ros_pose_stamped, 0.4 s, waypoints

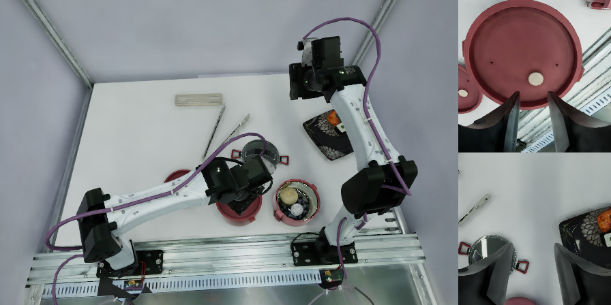R 450 -251 252, 69 9 -72, 12 -99 -1, 51. L 141 -38 144, 24 -27 -93, -75 -66 -1, 34. Camera -86 -7 876, 47 -2 -88, -5 -100 -1
right_pose: {position: {x: 0.4504, y: -0.2511, z: 0.2523}, orientation: {x: -0.926, y: -0.054, z: -0.373, w: 0.025}}
right_gripper: {position: 0.0510}
left_pose: {position: {x: 0.1408, y: -0.0376, z: 0.1436}, orientation: {x: 0.895, y: -0.407, z: 0.168, w: 0.072}}
left_gripper: {position: 0.0341}

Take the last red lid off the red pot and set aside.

right_pose: {position: {x: 0.4508, y: -0.2509, z: 0.2527}, orientation: {x: -0.923, y: -0.059, z: -0.378, w: 0.028}}
right_gripper: {position: 0.0518}
left_pose: {position: {x: 0.1403, y: -0.0403, z: 0.1355}, orientation: {x: 0.895, y: -0.409, z: 0.164, w: 0.071}}
left_gripper: {position: 0.0345}
